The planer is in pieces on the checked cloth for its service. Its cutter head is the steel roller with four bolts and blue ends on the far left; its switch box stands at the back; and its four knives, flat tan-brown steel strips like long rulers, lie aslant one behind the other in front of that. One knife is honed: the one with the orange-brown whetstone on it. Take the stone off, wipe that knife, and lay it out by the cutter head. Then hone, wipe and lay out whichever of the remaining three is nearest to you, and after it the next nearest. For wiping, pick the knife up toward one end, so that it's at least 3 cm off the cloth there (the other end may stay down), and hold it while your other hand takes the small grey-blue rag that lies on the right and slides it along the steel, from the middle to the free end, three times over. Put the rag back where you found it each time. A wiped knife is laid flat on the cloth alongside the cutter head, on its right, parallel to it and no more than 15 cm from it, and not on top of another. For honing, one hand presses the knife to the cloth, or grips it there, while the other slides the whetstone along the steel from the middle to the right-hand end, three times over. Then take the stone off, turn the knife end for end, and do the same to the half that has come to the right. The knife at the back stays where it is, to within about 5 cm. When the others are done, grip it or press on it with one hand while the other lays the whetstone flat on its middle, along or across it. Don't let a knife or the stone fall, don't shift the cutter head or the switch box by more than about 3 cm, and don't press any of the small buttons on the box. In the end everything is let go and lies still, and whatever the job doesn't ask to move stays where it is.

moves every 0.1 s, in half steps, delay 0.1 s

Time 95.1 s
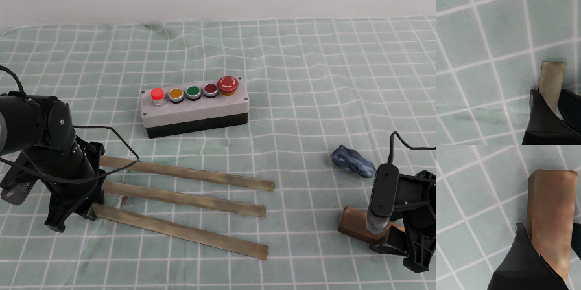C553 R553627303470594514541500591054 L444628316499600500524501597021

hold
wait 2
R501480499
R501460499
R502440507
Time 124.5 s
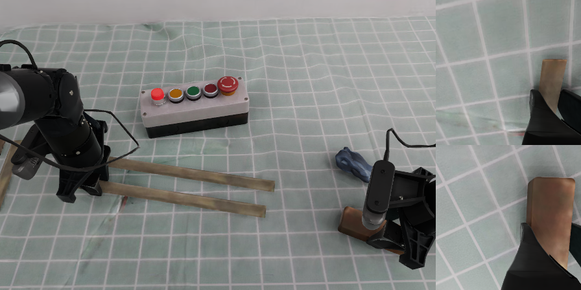C553 R552626304470594513541501591038 L444628326500600499518501598021

R500500500500500500494 L500504497
R500476500500500500494 L500504497
R500454500500500500504 L500504497
R480438506 L501504499
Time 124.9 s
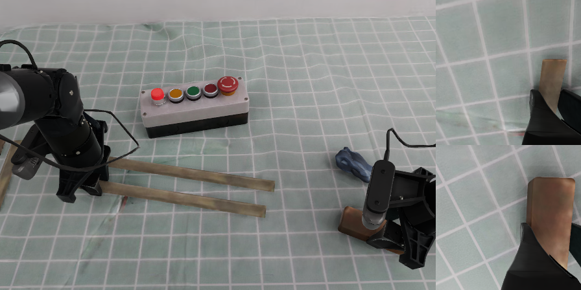C553 R552626304470594513542501591038 L444628326500600499518501598021

R462432511503494500500 L501504499
R441450515503492500500 L501504499
R427468519503492500500 L501504499
R420480520503492500500 L500504497
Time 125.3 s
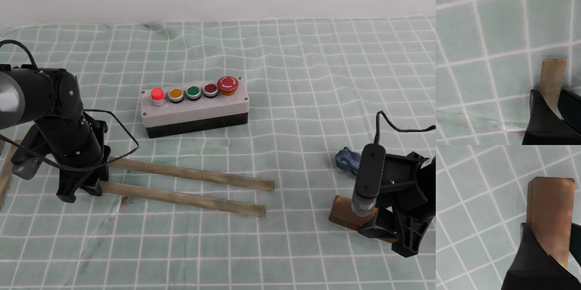C553 R545618305470594513539500592038 L444628326500600499518501598021

R418488522501492499500 L500504497
R418488524501492499500 L501504499
R417486526503492500500 L501504499
R416486527504494501500 L500504497
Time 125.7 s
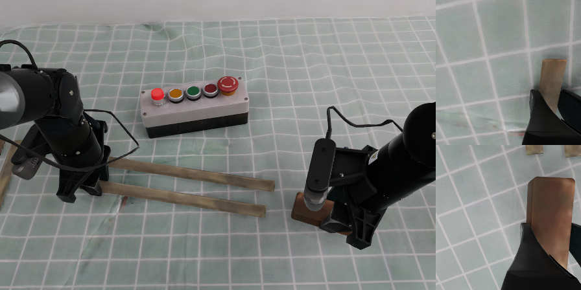C553 R532618307470595509534502594038 L444628326500600499518501598021

R416486527504492501500 L500504497
R416486527504492501500 L501504499
R416486527504492501500 L500504497
R416484524503492500500 L500504497
